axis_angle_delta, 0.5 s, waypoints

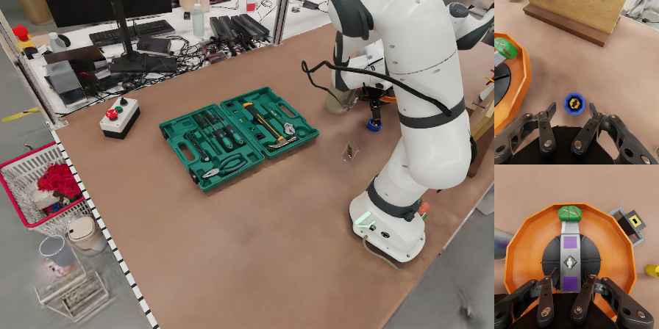R 340 -67 90, 25 -2 -97, -5 -100 1, 59. L 258 138 55, -37 -30 -88, -63 78 0, 77. Camera -51 1145 757, 46 -46 -76, -63 -77 8

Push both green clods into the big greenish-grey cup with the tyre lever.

right position: 0.1 0.1 0.1; rotation: 0.84 -0.54 -0.01 0.1; gripper: 0.4
left position: -0.1 3.9 4.9; rotation: 0.85 -0.18 0.50 12.4; gripper: 6.0
